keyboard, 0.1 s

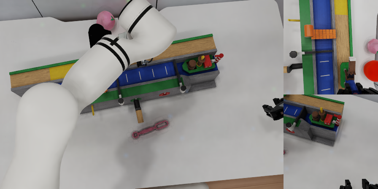R 346 761 169, -18 94 29, 86 0 51, 29. L -9 742 311, -3 97 25, -18 -25 95, 17. Camera 932, 0 97 25, 100 0 0

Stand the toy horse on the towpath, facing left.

R> x1 L> d13 f1 w3 l2 x17
